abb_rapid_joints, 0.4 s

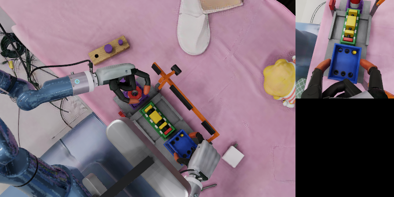R joints 44 -94 12 -113 -32 70 -33, 337 -48 99, -10 47 -88, 99 16 -3, 63, tips 29 91 127, 23 145 141, 4 69 73, -14 77 67, -33 79 67. L joints -13 -71 -22 -121 69 45 -21, 329 134 245, 4 -97 -25, 99 6 -11, 24, tips -18 95 116, -2 116 148, 7 71 81, 25 77 72, 45 80 77. Camera 223 -9 1374, 10 11 -99, 74 -67 0
T_ROB_R: MoveAbsJ [44.1,-94.2,12.2,-113.0,-32.0,70.4,-33.0], vmax, fine, tool0;
T_ROB_R: g_MoveTo 62.8;
T_ROB_R: Set_thumb [29.1,91.4,127.3];
T_ROB_R: Set_index [22.6,144.8,140.7];
T_ROB_R: Set_middle [3.6,69.1,73.4];
T_ROB_R: Set_ring [-13.6,77.3,67.5];
T_ROB_R: Set_little [-32.5,79.4,67.3];
T_ROB_L: MoveAbsJ [-12.6,-70.8,-22.0,-121.4,69.3,45.3,-20.5], vmax, fine, tool0;
T_ROB_L: g_MoveTo 23.7;
T_ROB_L: Set_thumb [-17.8,95.2,115.5];
T_ROB_L: Set_index [-2.3,116.4,147.6];
T_ROB_L: Set_middle [7.0,71.3,80.6];
T_ROB_L: Set_ring [24.7,76.8,71.6];
T_ROB_L: Set_little [45.0,79.6,77.1];

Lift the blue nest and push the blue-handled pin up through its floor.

T_ROB_R: MoveAbsJ [44.0,-95.5,11.2,-112.9,-32.4,72.5,-34.5], vmax, fine, tool0;
T_ROB_R: g_MoveTo 16.7;
T_ROB_R: Set_thumb [29.1,91.0,127.6];
T_ROB_R: Set_index [22.6,144.5,140.7];
T_ROB_L: MoveAbsJ [-12.5,-70.8,-22.0,-121.5,69.4,45.2,-20.6], vmax, fine, tool0;
T_ROB_L: g_MoveTo 30.1;
T_ROB_L: Set_thumb [-17.8,95.4,115.0];
T_ROB_L: Set_index [-2.3,115.9,147.4];
T_ROB_L: Set_little [45.1,79.6,77.2];
